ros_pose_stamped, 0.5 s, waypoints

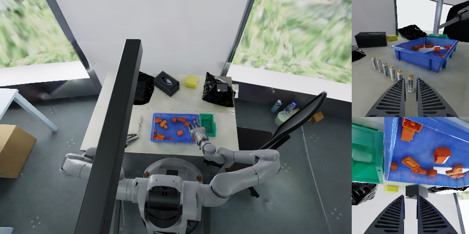R 557 -123 143, 84 31 -45, -35 94 0, 29. L 462 295 39, 59 -73 -34, -78 -63 0, 27. Camera -133 -47 1361, 52 3 -86, 7 -100 1
right_pose: {position: {x: 0.5568, y: -0.1231, z: 0.1425}, orientation: {x: -0.152, y: 0.839, z: 0.092, w: 0.515}}
right_gripper: {position: 0.0285}
left_pose: {position: {x: 0.4617, y: 0.2945, z: 0.0391}, orientation: {x: 0.739, y: -0.353, z: 0.519, w: 0.246}}
left_gripper: {position: 0.0269}

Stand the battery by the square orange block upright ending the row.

right_pose: {position: {x: 0.5568, y: -0.1231, z: 0.1424}, orientation: {x: -0.152, y: 0.838, z: 0.092, w: 0.515}}
right_gripper: {position: 0.0302}
left_pose: {position: {x: 0.4336, y: 0.3276, z: 0.0619}, orientation: {x: 0.740, y: -0.353, z: 0.518, w: 0.246}}
left_gripper: {position: 0.0307}
